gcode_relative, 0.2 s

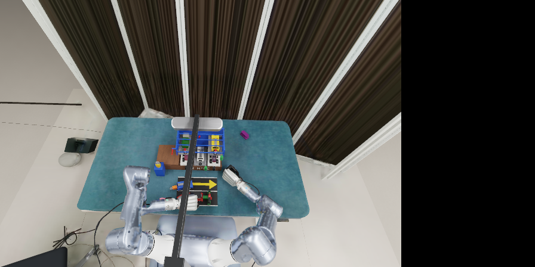R 485 -210 42, 67 -22 -71, 32 95 0, 30, tips -22 97 108, -39 121 132, -34 77 77, -48 82 64, -65 80 58. L 251 42 57, 26 1 -97, 1 -100 0, 52, tips -4 92 125, 11 132 148, 13 82 72, 32 78 72, 49 80 66. Camera -93 -35 1273, 56 3 -82, 5 -100 0

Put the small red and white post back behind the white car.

T1 G91 G1 X0.1 Y-0.1 Z0.1 A0.0 B0.0 C0.0 S22.5
T1 M100 (thumb) 0.6 0.9 -1.6
T1 M100 (index) 0.2 -2.0 -0.6
T2 G91 G1 X0.0 Y0.0 Z0.0 A0.0 B0.0 C0.0 S57.7
